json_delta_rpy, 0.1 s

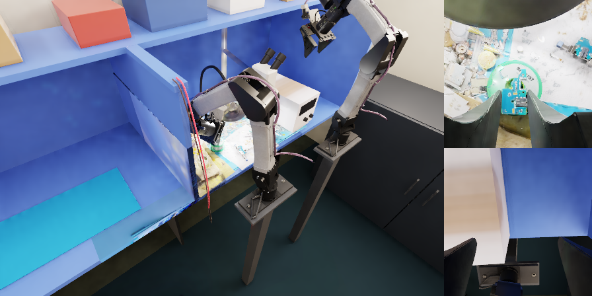R 274 -280 307, 50 -1 -86, -3 -100 -1, 87. L 303 229 56, 21 -72 -66, -96 -27 -1, 27. Camera -284 658 713, 56 -44 -70, -62 -79 0

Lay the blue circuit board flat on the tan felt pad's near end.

{"left": {"position": {"x": 0.0, "y": -0.2, "z": 0.3}, "rotation": {"roll": 0.1, "pitch": -0.1, "yaw": 0.0}, "grip": 0.19}}
